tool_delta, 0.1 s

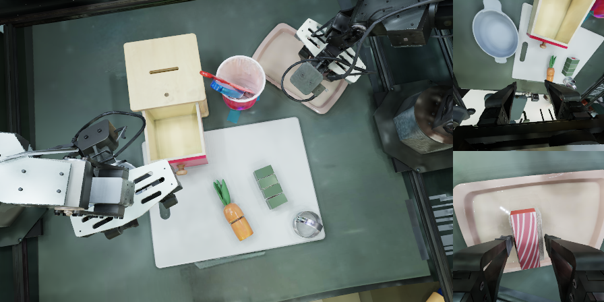R 200 668 334, -11 99 9, -75 -14 65, 39. L -121 535 14, 12 99 -5, 89 -9 45, 63. Camera 705, 0 98 21, 100 0 0

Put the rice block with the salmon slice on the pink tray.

R499496510502499499493 L499495508501500499500
